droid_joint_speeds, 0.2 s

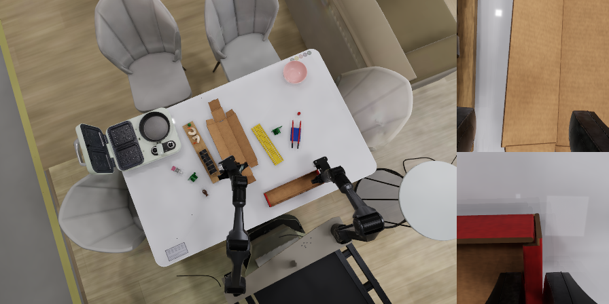R joints -8 95 -53 0 51 -6, 279 -328 27, 0 1 -100, -1 -100 -1, 9. L joints -26 132 -123 12 59 -31, 520 84 106, 47 0 -88, 1 -100 0, 51. Camera 401 135 1497, 13 -5 -99, -42 -91 -1

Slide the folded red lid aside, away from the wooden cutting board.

[-0.46, 0.05, -0.06, 0.02, 0.02, -0.47, 1.00, 0.01, -0.01, 0.02, 0.00, -0.01, -0.01, 0.38]
